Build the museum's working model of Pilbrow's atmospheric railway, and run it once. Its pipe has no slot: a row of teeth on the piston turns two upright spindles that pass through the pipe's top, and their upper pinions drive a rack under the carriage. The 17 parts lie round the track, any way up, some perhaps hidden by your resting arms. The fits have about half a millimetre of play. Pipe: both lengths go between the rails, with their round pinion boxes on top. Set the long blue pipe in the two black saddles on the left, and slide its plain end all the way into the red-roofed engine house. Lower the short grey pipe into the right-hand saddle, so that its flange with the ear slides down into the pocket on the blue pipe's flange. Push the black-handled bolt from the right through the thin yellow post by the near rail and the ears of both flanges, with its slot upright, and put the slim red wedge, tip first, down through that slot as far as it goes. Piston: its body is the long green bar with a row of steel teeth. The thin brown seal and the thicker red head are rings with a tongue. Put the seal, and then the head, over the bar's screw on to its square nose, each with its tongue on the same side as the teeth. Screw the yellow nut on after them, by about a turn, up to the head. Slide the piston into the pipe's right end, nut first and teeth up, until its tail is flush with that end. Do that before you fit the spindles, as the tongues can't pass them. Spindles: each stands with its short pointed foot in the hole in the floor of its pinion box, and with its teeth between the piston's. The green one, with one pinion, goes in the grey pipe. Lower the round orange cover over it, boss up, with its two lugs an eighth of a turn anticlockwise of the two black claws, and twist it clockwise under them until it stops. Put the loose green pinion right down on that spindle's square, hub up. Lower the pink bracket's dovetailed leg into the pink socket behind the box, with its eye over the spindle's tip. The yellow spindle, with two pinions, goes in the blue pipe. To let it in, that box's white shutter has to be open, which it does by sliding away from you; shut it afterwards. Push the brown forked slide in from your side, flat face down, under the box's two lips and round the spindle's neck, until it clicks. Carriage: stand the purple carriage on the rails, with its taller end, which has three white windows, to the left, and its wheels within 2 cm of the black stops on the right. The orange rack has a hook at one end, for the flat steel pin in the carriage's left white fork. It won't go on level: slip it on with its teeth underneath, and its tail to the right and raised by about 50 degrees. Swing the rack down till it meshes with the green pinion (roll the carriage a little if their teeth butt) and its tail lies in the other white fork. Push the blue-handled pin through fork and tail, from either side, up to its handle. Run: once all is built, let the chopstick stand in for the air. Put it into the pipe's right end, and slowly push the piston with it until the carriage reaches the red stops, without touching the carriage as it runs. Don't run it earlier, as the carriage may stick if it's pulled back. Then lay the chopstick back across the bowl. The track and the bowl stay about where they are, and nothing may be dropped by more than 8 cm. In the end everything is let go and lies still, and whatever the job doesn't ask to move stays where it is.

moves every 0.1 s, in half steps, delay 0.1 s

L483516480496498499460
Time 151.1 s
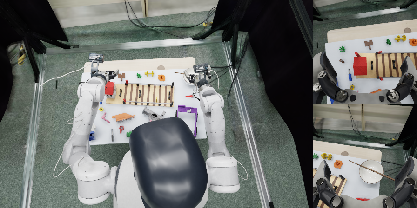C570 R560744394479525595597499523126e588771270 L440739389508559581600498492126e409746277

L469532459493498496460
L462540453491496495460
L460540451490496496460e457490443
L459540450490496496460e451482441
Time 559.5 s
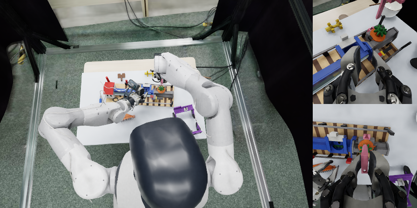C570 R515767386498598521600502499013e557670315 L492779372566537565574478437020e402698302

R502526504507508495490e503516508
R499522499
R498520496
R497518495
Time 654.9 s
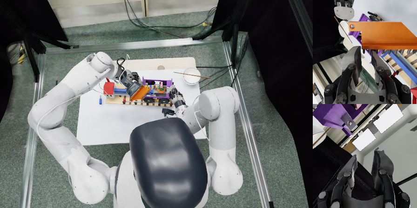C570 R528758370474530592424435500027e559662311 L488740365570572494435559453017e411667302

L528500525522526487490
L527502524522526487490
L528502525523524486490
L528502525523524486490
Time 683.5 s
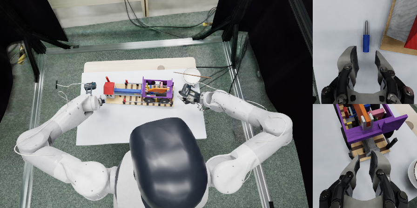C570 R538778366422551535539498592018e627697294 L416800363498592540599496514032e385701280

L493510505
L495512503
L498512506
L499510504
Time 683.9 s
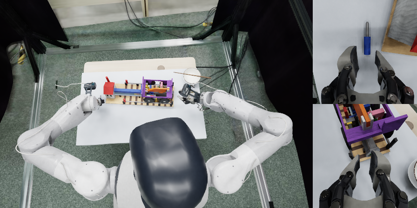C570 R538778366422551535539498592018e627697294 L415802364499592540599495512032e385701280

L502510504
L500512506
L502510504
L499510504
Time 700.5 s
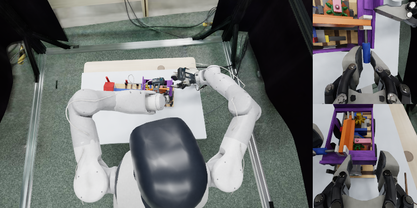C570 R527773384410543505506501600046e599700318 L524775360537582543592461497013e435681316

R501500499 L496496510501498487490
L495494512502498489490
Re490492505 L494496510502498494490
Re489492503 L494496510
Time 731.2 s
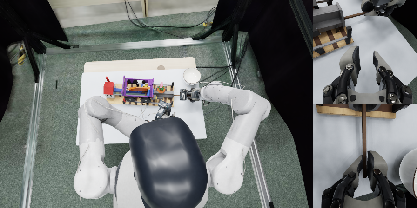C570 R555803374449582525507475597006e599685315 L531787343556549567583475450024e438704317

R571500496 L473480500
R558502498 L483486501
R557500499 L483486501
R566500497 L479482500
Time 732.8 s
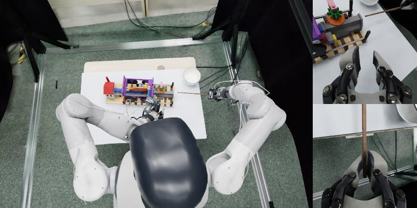C570 R592797375449582526509475596006e612686308 L514774344556549567583475450024e423688314

R494460543501506499495 L483486501
R490460550500506497495 L480486501
R488458553501506499495 L480486501
R485470559501506499495 L490492499
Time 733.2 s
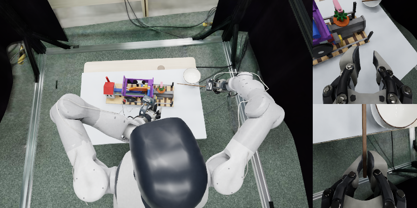C570 R590789385451582528513475596006e608684309 L511771344556549567583475450024e419685312

R487484560501506499495 L497498500
R486490555501506499495
R496498529
R496506523
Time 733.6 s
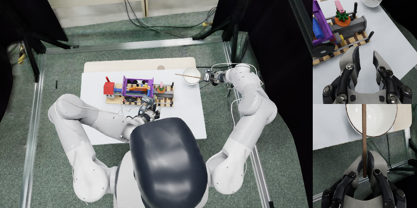C570 R587785396452582531517474595005e604686313 L510770344556549567583475450024e418684311

R495510527499502499495
R492510527
R496508523500504500495
R499506513
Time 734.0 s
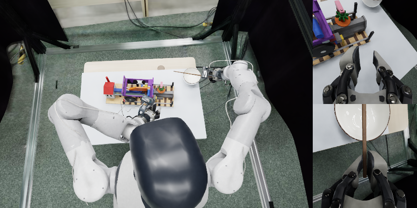C570 R585786401453582532519474595005e601690316 L510770344556549567583475450024e418684311

R500510506
R501514501
R500516500
R501516501
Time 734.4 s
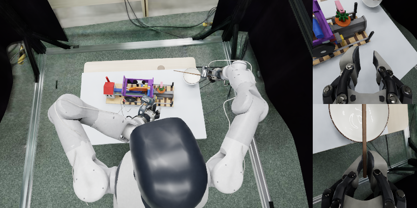C570 R585788402453583532520474595005e600692316 L510770344556549567583475450024e418684311

R500516503
R501510501
hold
hold
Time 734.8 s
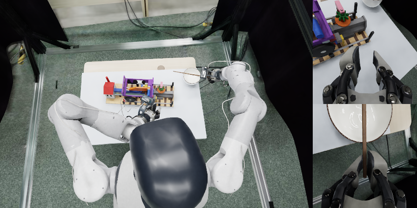C570 R585790402453583532520475595005e600694317 L510770344556549567583475450024e418684311

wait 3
R501504499
R501506499
R501508499
R503508500
R501508501
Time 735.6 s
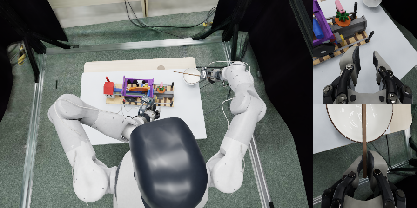C570 R585791402453582532520474595005e600695317 L510770344556549567583475450024e418684311

R501508501
R500506500
hold
hold
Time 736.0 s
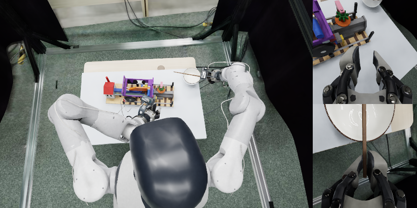C570 R586793402453582532520475595005e599697317 L510770344556549567583475450024e418684311

hold
R500500500499500499515
R500500500499500499515
R500500500500500500512
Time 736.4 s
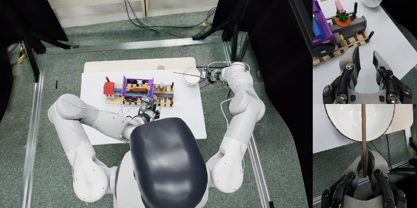C570 R586793402454583532520475595012e599697317 L510770344556549567583475450024e418684311

hold
hold
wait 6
R509482492
R520464486
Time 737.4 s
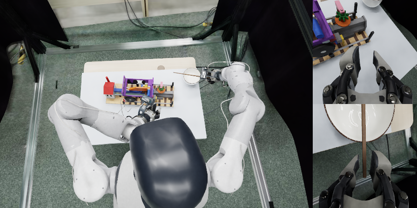C570 R586792402453583532520475595020e600695317 L510770344556549567583475450024e418684311

R530436487
R532420485
R532408488
R533402490
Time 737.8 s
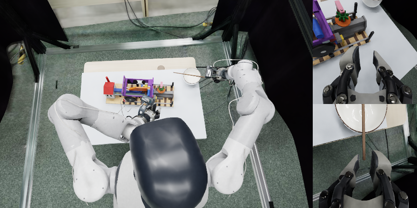C570 R591780399453583531520475595020e604687313 L510770344556549567583475450024e418684311

R521440497
R509478502
hold
hold
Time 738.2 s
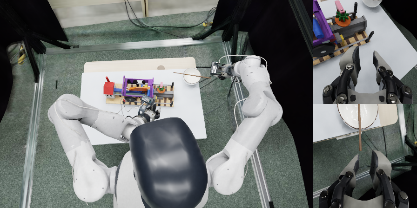C570 R594770398453582532520474595020e606680310 L510770344556549567583475450024e418684311

hold
hold
hold
hold
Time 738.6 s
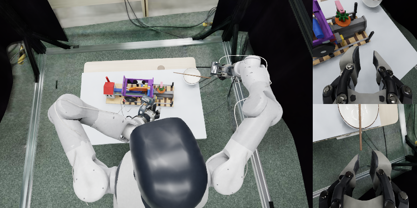C570 R594770398453583532520475595020e606680310 L510770344556549567583475450024e418684311

hold
hold
hold
hold
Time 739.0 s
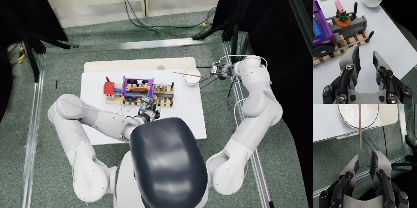C570 R594770398453583532520475595020e606680310 L510770344556549567583475450024e418684311

hold
hold
hold
hold
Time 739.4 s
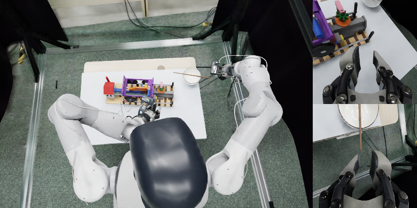C570 R594770398453583532520475595020e606680310 L510770344556549567583475450024e418684311

done
